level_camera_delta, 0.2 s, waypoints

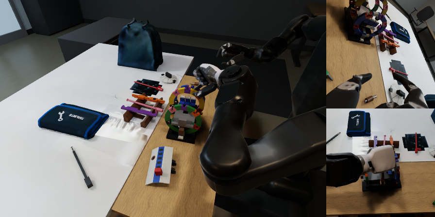R 267 387 828, -79 45 -42, -60 -68 41, 35, tips 9 89 177, 9 144 190, -6 89 119, -24 94 123, -44 99 121. L 110 398 576, -69 70 19, 27 0 96, 10, tips -13 107 174, -12 143 177, 3 103 116, 23 104 115, 41 111 118. Camera 570, 0 63 77, 100 0 0

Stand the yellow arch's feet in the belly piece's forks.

R500500500500500500505t500501500i500500500r500500500 L501504500499501500490t500500500i500500500
